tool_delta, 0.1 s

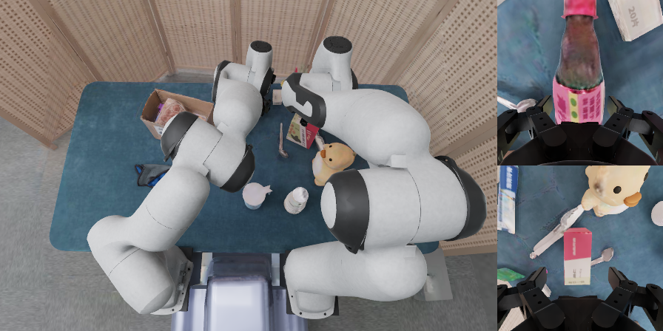R 218 877 514, 0 100 0, -48 0 -88, 85. L 24 1051 636, -6 99 -10, 87 1 -49, 77. Camera 1081, 1 94 35, 100 -1 0

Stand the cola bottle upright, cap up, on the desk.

R500500500500500500500 L500500500500501500460
